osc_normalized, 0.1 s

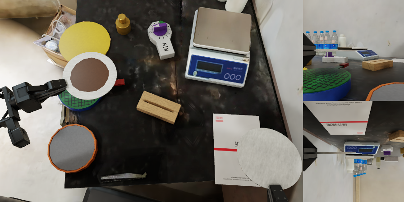R 230 -334 112, 96 25 -16, 15 4 99, 3. L 373 274 79, 63 -77 -4, -3 3 -100, 3. Camera 155 -53 719, 35 9 -93, 25 -97 0

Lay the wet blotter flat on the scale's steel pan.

[0.000, 0.000, 0.000, 0.000, 0.000, 0.000, 1.00, 0.072, -0.133, 0.066, 0.011, 0.005, 0.075, 1.00]
